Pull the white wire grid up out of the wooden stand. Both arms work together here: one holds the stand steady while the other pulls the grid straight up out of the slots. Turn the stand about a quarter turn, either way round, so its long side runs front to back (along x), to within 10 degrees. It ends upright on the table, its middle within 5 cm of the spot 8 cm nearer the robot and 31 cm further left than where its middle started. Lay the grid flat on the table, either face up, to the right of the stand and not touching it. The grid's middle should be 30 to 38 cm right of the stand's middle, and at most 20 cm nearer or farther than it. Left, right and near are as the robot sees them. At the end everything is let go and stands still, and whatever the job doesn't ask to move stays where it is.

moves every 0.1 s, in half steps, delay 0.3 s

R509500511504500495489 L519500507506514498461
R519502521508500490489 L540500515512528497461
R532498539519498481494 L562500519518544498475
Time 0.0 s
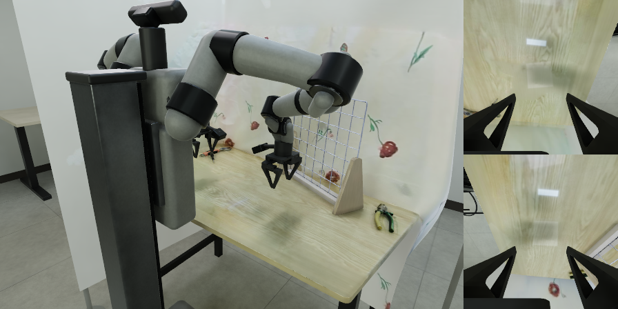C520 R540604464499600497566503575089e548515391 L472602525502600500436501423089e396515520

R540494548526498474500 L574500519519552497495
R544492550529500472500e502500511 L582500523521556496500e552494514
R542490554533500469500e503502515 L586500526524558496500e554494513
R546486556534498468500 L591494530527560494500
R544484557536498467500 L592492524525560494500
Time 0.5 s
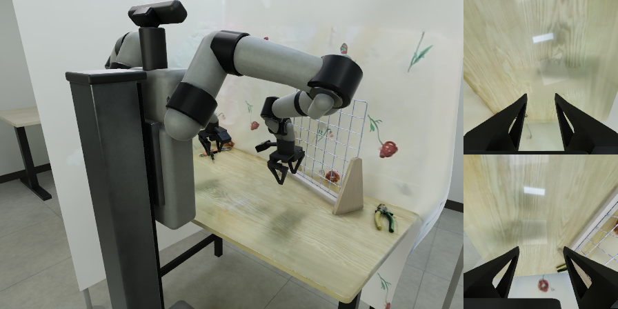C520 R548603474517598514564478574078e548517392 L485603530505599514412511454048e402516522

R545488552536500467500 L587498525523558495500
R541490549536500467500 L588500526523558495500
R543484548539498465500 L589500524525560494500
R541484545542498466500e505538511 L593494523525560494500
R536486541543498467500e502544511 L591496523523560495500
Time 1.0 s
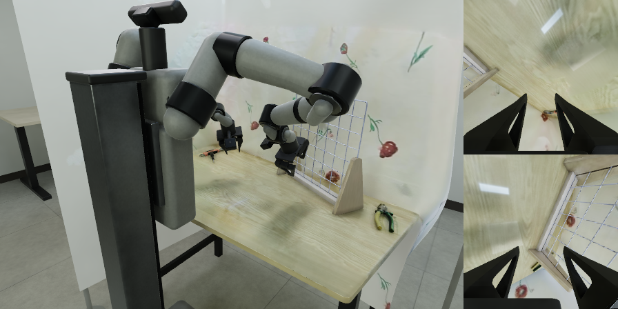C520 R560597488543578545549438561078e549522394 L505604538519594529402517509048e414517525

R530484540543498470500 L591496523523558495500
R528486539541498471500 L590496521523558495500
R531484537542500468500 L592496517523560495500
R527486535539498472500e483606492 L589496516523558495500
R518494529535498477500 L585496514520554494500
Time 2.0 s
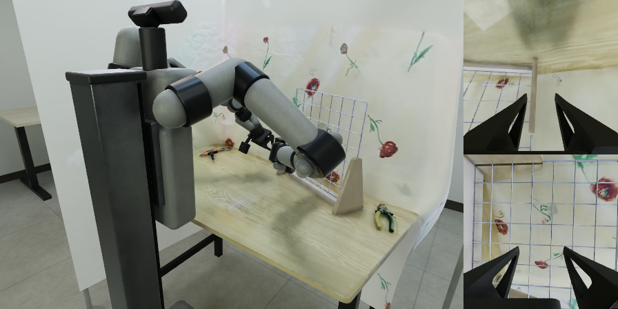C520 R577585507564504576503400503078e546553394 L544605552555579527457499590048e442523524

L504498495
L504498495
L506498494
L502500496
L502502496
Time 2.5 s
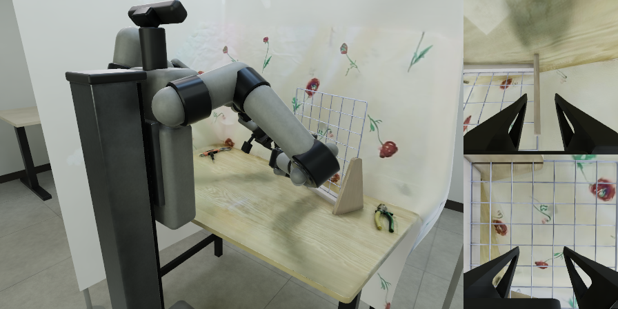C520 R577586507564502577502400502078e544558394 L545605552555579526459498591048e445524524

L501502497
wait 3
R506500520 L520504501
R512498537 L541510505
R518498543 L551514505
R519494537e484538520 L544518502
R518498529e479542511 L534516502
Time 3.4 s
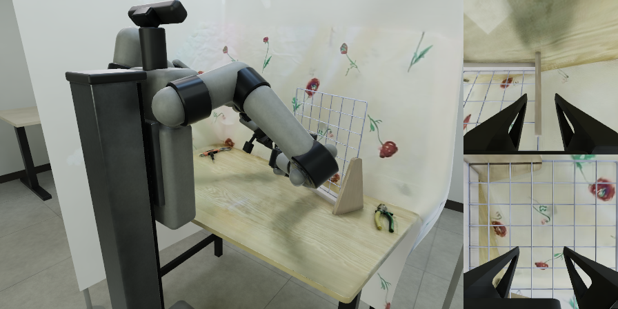C520 R578586510565502576502400501078e543560395 L549605553556579526459499591048e448525522

R508510516 L525512503
R500526512494500506500 L521512503
R513514506e485524503 L515510505
R512508507e483528499 L512510504
R509510503 L510508505
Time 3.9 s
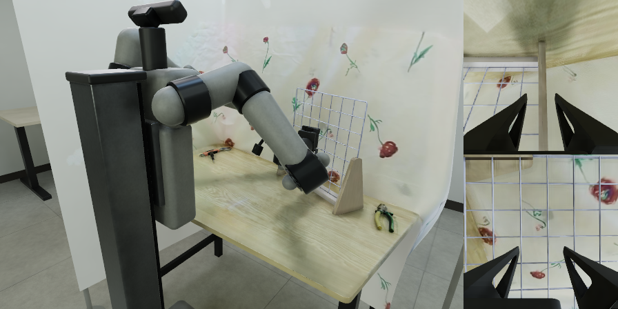C520 R582583517565500576501400499078e541566400 L558608554556579525459499591048e459529518

R503512505 L509508503
R509510503 L508508502
R512506504e487520501 L507506503
R510506505e484526501 L508506505
R503510501 L505504504
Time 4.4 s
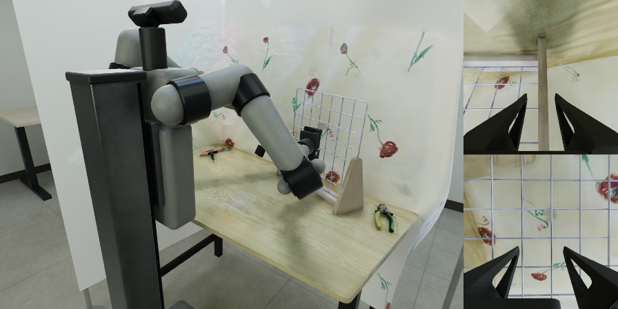C520 R585584518565501576501400500078e539569401 L561610555556579525459500591048e464531515

R494512502
R498510501
R498508501
R498508501
R498506501
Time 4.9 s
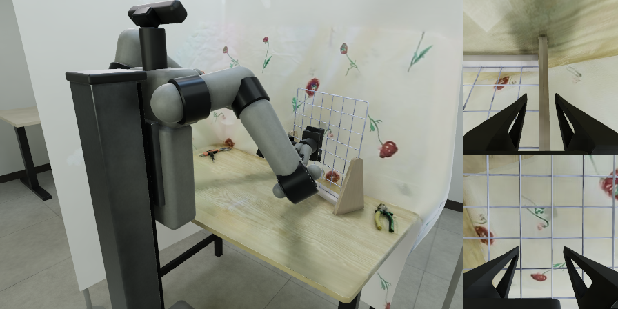C520 R587583519565500576501400500078e538572401 L562611555556579525460500591048e466532514

R498504501
hold
R500502500500500500460 L500500500500500500460
R500502500500500500460 L500500500500500500460
R500498500502500499460 L500500500500500500465
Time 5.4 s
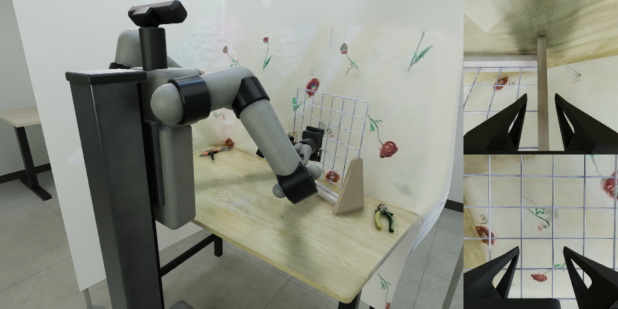C520 R586584519565501576501400501078e538572401 L562611555556579526459499591048e466532514

R500498500503500501460 L502500499500500500485
R500498500501500502460 L502500499500500500485
R498496501502500499460 L502500499500500500485
hold
hold
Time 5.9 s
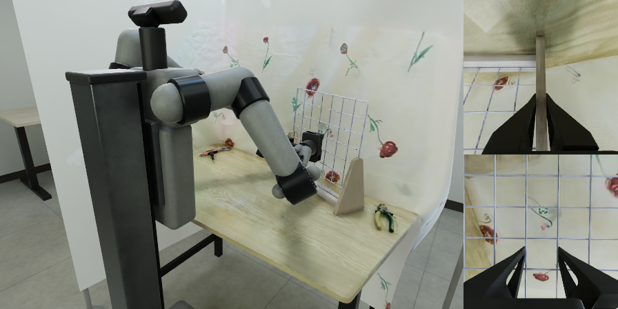C520 R586585518565503576502400502055e537572401 L561611555556579526459499591016e466531514

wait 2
R500482500
R500466500
R499428503
R500392507
R499362510504496495490 L496502505
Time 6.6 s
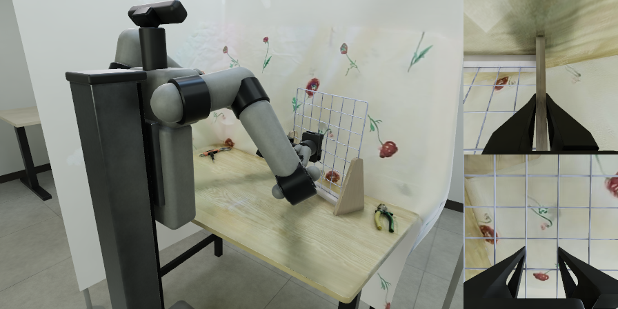C520 R586585518566504575503400502055e538571400 L562611555556579525460499592016e466531513

R508366505 L498500504
R507374503 L498500504
R507374500
R507370500
R506366501
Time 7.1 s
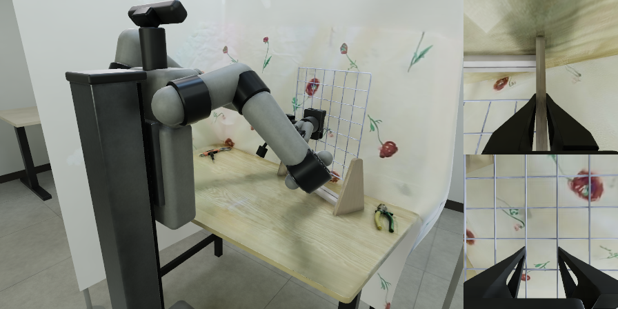C520 R586559519565504576504400502055e544561399 L562611555556579525460499591016e466531513

R504386500
R505404497e523436502
R507450496e513456499
R507478496
R505496497
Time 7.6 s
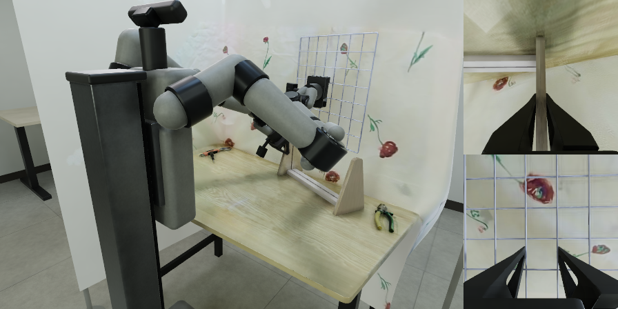C520 R586533520564502577504400500055e550551400 L561611555556579526459499591016e466531513

R503498498
R505496497
R505496497
R505494497
R503494498
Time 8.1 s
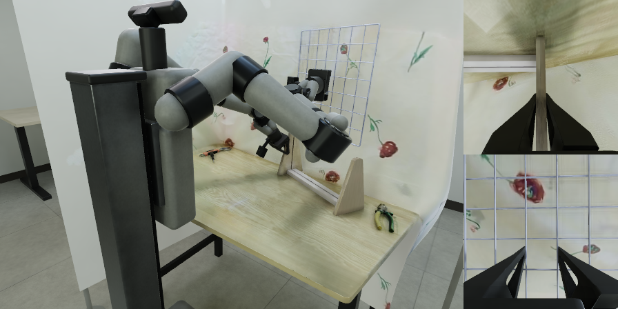C520 R586531520564503577503400501055e551546400 L562611555556579525459499591016e466531513

R503494498
R502496499
hold
hold
R495486503501502497490 L494488502
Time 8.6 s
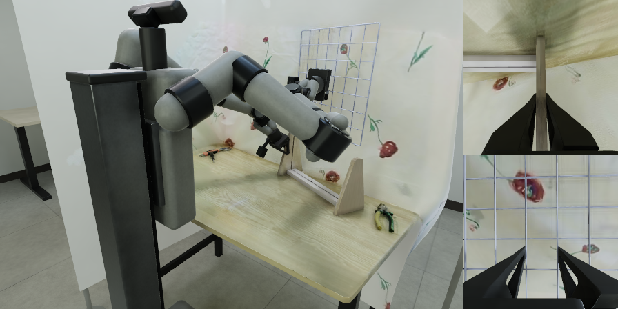C520 R587530519564502576503400501055e551546400 L562611555556579525459499591016e466531514

R488472508501502494490 L489478502
R472466516497500492490 L464470514503498501490
R461468520493500493490 L441466526503494501490
R454468520486498493490 L418470536502490499490
R455468519480496491490e508428516 L404476540503486498490
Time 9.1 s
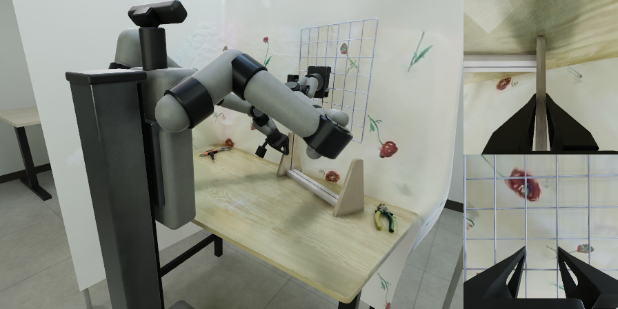C520 R586526520566501575498400502054e552542401 L559610553555580525460500592016e460530517

R455464512475496495490e506412510 L397482533503482498490
R460464504470500498490 L399484527502480499490
R462476493466502503490 L398482518502474499490
R457486489466502506490 L394480513503470498490
R463500476463504509490 L394480502503464498490
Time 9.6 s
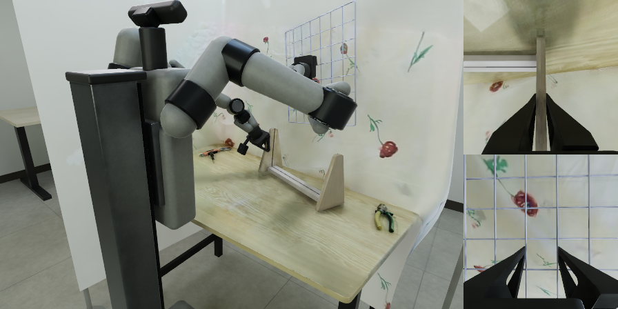C520 R575521524565515574496403524054e553527405 L535609557551580531449499586016e438523525

R465510468461506513490e481420493 L392482498503460498490
R470522457461510518490e478424492 L404482491502458496490
R476526451464514521490 L414482484502458496490
R483534444466520524490 L423482476503458498490
R485546440465522527490 L428484470503458498490
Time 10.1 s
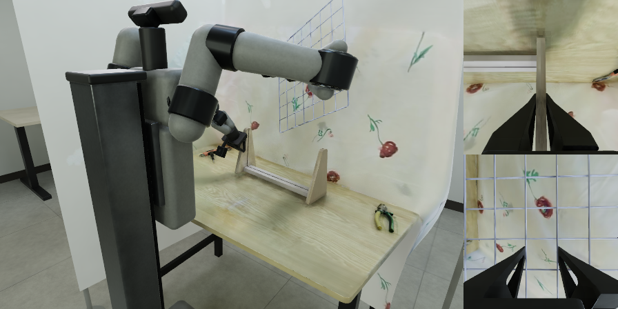C520 R565524517564547560508417556054e550510404 L507608554538580546424499565016e417516525

R493558438469524529490 L442484466503458498490
R499564436473528529490e482464497 L451486465502458496490
R507572434477530531490e484470494 L459490458501456497490
R512570433483530532490 L460492452502456499490
R519574438488530534490 L470492453503458498490
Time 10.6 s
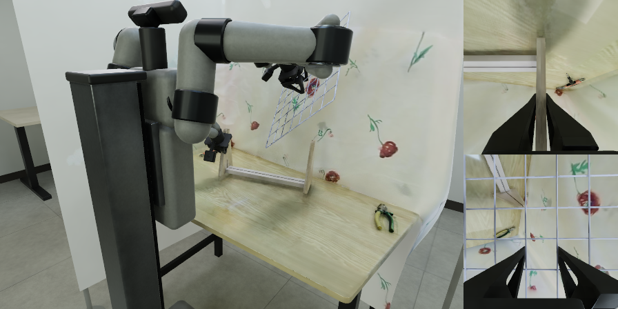C520 R563536501559575529539442571054e547501403 L488607545517579559405498531016e408514523

R523592433489530538490 L487490451502462496490
R527610438493526540490e510532472 L502490451501462494490
R523622443497522543490e511540469 L508490454504462495490
R522626460501514542490 L512492452504462495490e601504506
R518632472503506541490 L515492453504462495490e642462492
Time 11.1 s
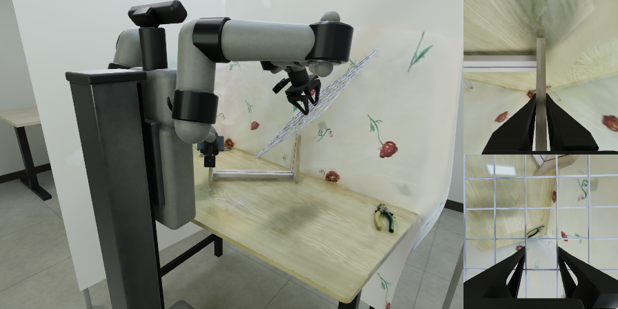C520 R566556486536593509570466563054e547502399 L477607532490579560401497488016e415518523

R504652483505496544490 L528482465507460496490
R493664493508490545490 L539480472508462497490
R486664504510484541490 L544486476502466499490
R485602503505490526490 L533488488500484500490
R486536504502498511490 L521490503
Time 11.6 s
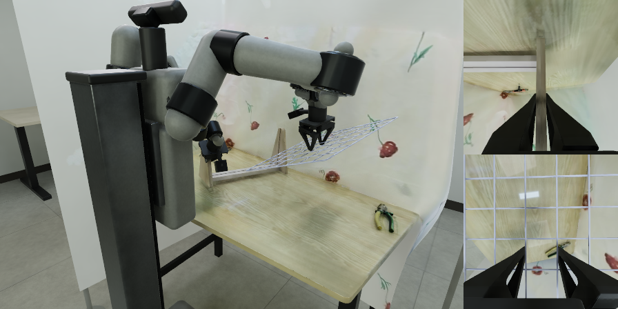C520 R570587482501599513579491561054e550515393 L477607520467579551414497449016e438517522

R491494515 L506494510
R493496512 L508494512
R490502506 L508494512
R490502506 L509494511
R493502504 L508494509
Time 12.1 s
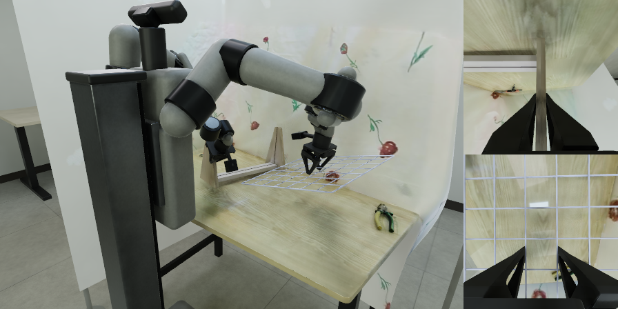C520 R570600480491599514577498563054e551523393 L481606517462580547418495443016e448515519

R495502503 L507494507
R497502502 L505496504
L507498503
L506500501
hold
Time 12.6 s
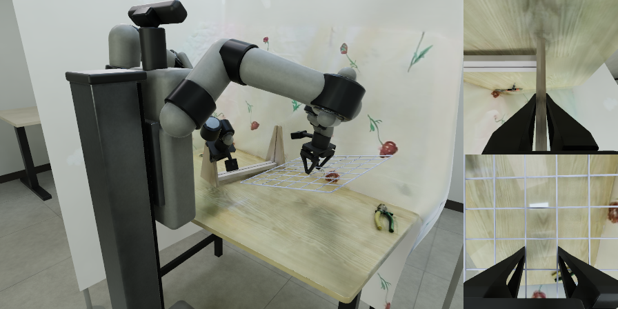C520 R569600481490598515577498563054e551523393 L481606518463579548418496443016e448515519

hold
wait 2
Le513480491
Le528460480
L499496498e535448470
L507492500e540444462
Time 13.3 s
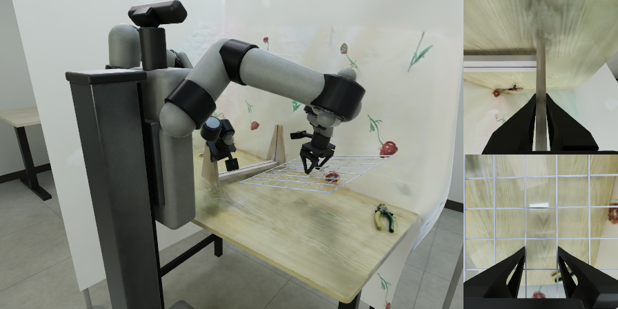C520 R569600481490598515577498564054e551524393 L482606519464579549418497443016e449514518

L512490500e537448462
L515490497
L517490496501502494490
L513492499e523468476
L510494501e523468476
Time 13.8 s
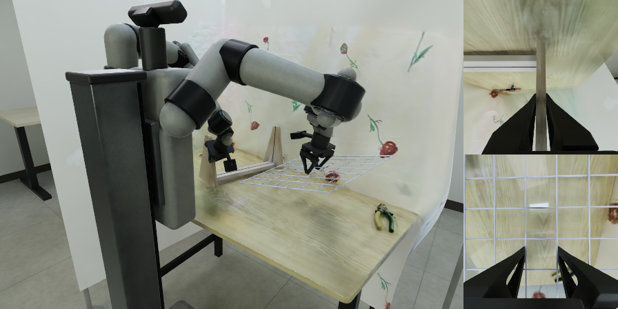C520 R569600481490598515577498564054e551524393 L480606519461579548419495442016e453508515

L508496502
L509494503
L506496501e512482485
Le511484488
hold
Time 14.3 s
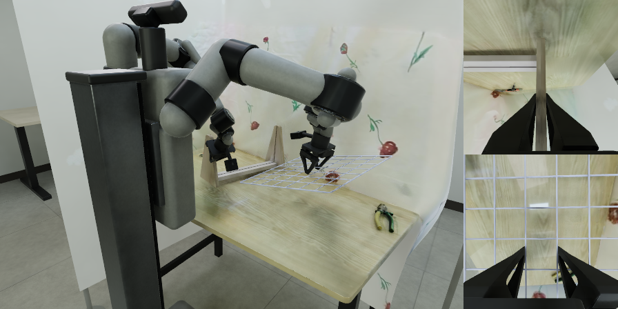C520 R569600481490598515577498564054e551524393 L481606519463579549418497443016e455506514

hold
hold
hold
hold
hold
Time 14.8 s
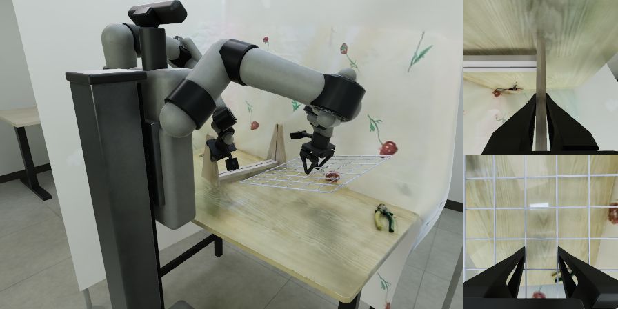C520 R569600481490598515577498564054e551524393 L482605519464579549418498443016e456504512

hold
hold
hold
hold
R497530502503494508490 L506502491502488499490
